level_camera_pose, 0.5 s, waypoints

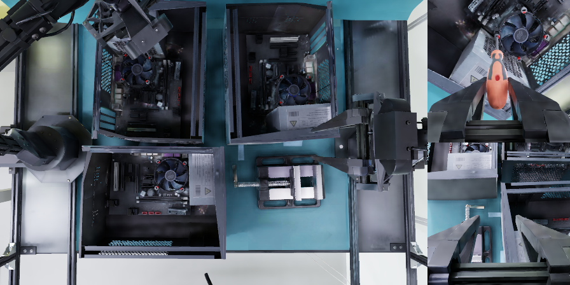R 199 473 20, -71 70 -1, -1 0 100, 42. L -172 586 280, -1 100 0, -76 -1 -65, 22. Camera 830, 2 100 5, 100 -2 0
R550618255429570499499500600042 L457646320499600500424499435022

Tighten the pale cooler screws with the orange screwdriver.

L457618315500600499438499421000
